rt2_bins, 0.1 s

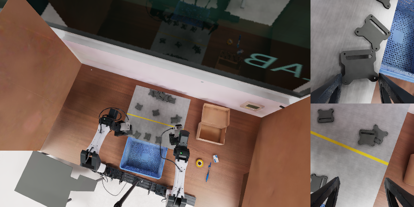R 400 -163 230, 51 25 -83, 42 -91 -2, 63. L 313 179 147, 0 -53 -85, -91 -34 21, 49. Camera 228 -86 1475, 25 10 -96, 31 -95 -1

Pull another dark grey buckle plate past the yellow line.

0 129 126 128 127 127 123 81 126 129 126 127 126 118 235
